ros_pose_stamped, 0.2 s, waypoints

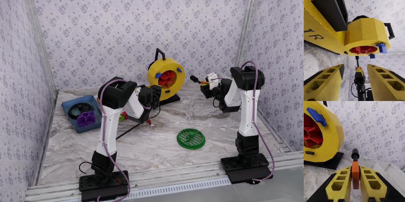R 467 -256 143, 94 32 -6, 33 -92 21, 12. L 412 7 154, 86 -50 -10, 3 -15 99, 49. Camera -735 226 941, 80 -13 -58, -16 -99 0
right_pose: {position: {x: 0.4674, y: -0.2561, z: 0.1432}, orientation: {x: -0.701, y: -0.194, z: -0.685, w: 0.041}}
right_gripper: {position: 0.0125}
left_pose: {position: {x: 0.4116, y: 0.0074, z: 0.1539}, orientation: {x: 0.662, y: 0.336, z: 0.367, w: 0.561}}
left_gripper: {position: 0.0486}

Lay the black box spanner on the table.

right_pose: {position: {x: 0.4982, y: -0.2647, z: 0.1152}, orientation: {x: -0.732, y: -0.168, z: -0.654, w: 0.094}}
right_gripper: {position: 0.0000}
left_pose: {position: {x: 0.4042, y: 0.0130, z: 0.1709}, orientation: {x: 0.674, y: 0.312, z: 0.392, w: 0.543}}
left_gripper: {position: 0.0490}
